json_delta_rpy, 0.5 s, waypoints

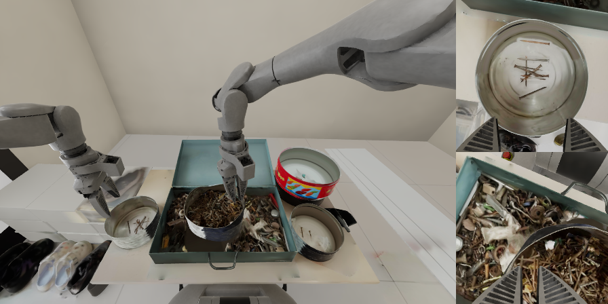R 424 -11 196, -11 -9 -99, -41 91 -3, 18. L 419 445 162, 0 0 -100, -99 -17 0, 77. Base. Camera 45 24 682, 80 0 -60, 0 -100 0

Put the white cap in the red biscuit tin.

{"right": {"position": {"x": -22.1, "y": 36.2, "z": 1.3}, "rotation": {"roll": 1.0, "pitch": 1.6, "yaw": 4.4}, "grip": 0.16}}
